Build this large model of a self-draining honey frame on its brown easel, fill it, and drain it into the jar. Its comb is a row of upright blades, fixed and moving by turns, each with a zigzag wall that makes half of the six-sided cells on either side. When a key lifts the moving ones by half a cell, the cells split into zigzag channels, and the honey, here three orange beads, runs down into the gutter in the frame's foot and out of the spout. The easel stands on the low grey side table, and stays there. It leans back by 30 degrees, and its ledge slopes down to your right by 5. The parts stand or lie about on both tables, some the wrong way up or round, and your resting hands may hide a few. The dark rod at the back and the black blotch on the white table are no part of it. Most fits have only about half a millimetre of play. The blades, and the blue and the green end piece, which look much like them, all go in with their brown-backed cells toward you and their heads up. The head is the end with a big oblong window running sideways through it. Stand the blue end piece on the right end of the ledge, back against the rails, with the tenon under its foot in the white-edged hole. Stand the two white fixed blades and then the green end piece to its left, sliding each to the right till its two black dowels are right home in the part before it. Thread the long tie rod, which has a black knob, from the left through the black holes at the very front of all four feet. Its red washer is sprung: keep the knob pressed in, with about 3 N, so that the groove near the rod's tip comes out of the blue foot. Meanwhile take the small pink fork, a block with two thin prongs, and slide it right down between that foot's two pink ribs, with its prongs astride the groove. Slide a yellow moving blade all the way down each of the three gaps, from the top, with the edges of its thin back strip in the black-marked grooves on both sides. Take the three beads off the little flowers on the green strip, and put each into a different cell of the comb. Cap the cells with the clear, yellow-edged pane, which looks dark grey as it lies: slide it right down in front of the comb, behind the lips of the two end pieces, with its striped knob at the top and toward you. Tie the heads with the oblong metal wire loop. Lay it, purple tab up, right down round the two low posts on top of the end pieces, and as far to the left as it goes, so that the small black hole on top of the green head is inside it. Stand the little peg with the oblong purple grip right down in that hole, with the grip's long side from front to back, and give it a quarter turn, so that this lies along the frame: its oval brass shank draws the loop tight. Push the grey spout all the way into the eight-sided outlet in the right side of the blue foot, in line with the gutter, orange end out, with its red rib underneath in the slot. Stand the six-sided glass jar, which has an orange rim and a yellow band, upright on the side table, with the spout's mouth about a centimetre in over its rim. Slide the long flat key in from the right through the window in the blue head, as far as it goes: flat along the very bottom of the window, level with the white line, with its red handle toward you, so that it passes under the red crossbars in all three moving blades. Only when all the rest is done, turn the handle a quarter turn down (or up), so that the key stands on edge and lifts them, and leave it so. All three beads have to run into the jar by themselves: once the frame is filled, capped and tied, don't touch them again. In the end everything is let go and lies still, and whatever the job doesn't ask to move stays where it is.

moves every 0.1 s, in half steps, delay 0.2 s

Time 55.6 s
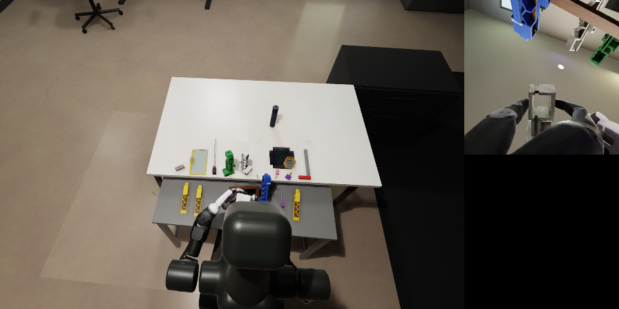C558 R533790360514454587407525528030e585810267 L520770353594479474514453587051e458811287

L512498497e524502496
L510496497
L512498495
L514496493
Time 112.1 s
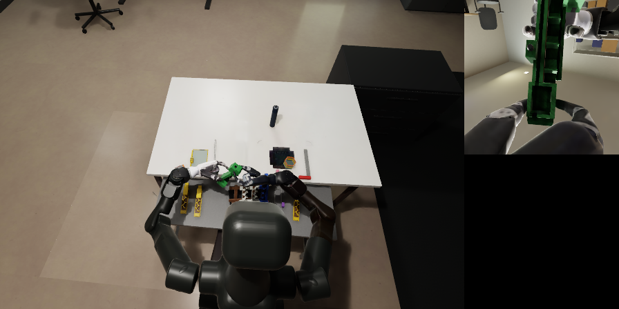C558 R512745378419486557443498418031e604764332 L498765383587501451549506587055e426777325

L508506495
hold
hold
L498500502502500500460e488486503
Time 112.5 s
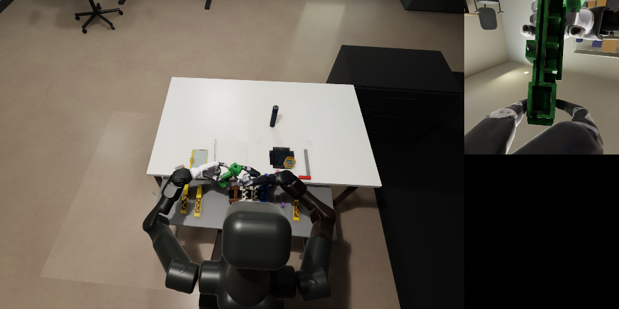C558 R512745378419486557443498418031e604764332 L500765382587501451549507587055e425775325

L498500502502500500460e488486503
L496502504500498504469
L498502502500498502472
L498502502500498502472
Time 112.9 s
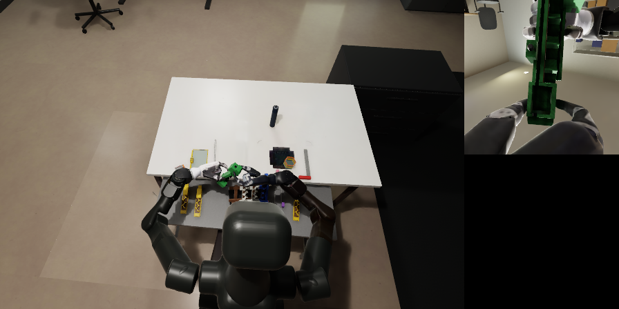C558 R512745378419486557443498418031e604764332 L500765381587501450550506586034e424774325

L498504502500498500472
hold
hold
hold
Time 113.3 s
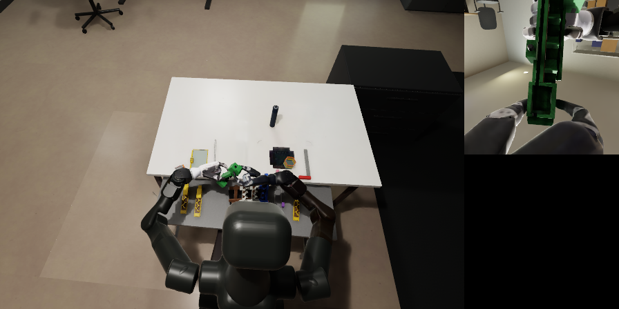C558 R512745378419486557443498418031e604764332 L500765381587501450550506587034e423774325

hold
R500500500500500500526
R500500500500500500526
R500500500500500500515
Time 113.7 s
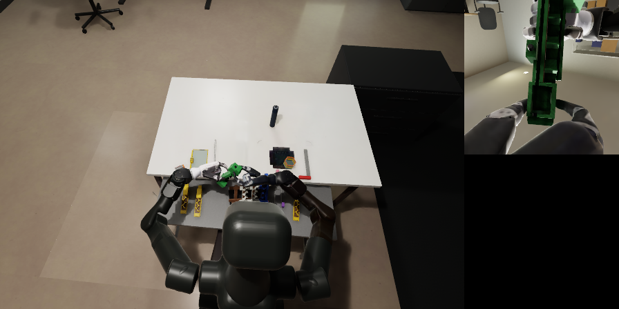C558 R512745378419486557443498418031e604764332 L500765381587501450550506587034e423774325

R500500500500500500505 L504498494
L504496494
L504496494
L502498496
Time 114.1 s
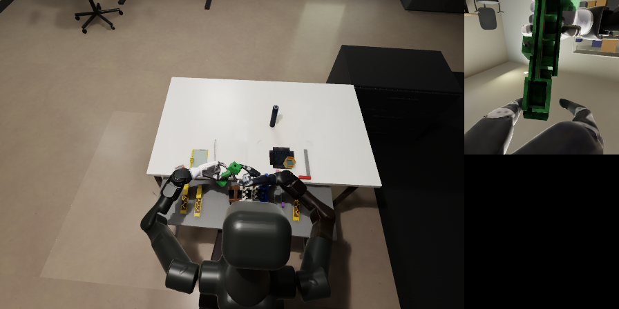C558 R512745378419486557443498418045e604764332 L499765383588501452548507588034e423774325

hold
hold
hold
hold
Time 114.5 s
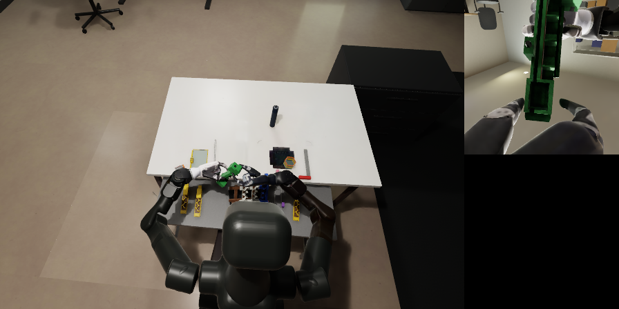C558 R512745378419486557443498418045e605764332 L499765382587501451549506587034e423774325

R514500493 L486502507
R527500484498502502500 L471502514498498498490
R545502477 L485518509493488492490
R554504474494504502500 L502532498491480489490
R549486489487508511500 L513554483485476483490e492550446
R542468499479510517500 L516566477479474481490e496556438
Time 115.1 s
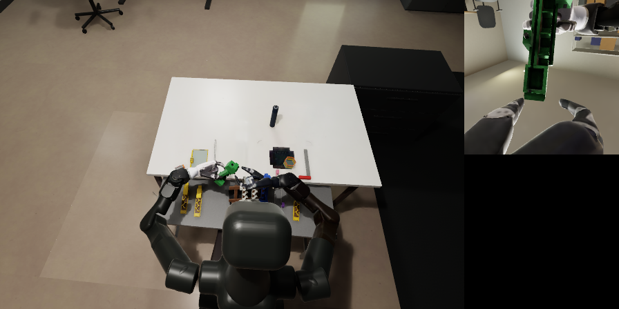C558 R518744373419485556443496418045e609765329 L497767384590497457543506590034e422776322

R538464503475510522500 L516570475479472485490
R538464505474510524500e510530471 L516566475479472485490
R541474507472512526500e508538467 L516562475477472484490
R540480505470512526500 L514560477477472484490
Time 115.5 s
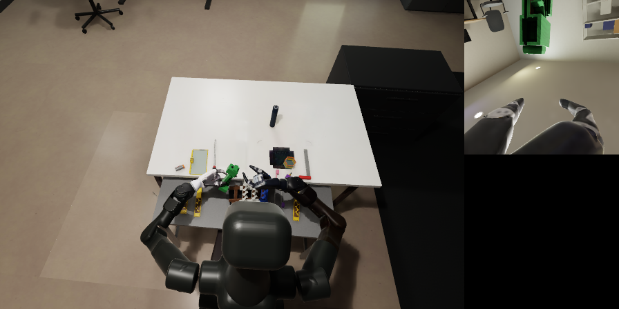C558 R526735374426483565439475424045e614768323 L500779381596483477525514596034e423787311

R540490503470510526500 L515556479477472484490e516542443
R546486505472510526500 L517554479477472486490e516536447
R550494505470512524500 L518556477477472490490
R552498504470512524500 L519550479479472487490
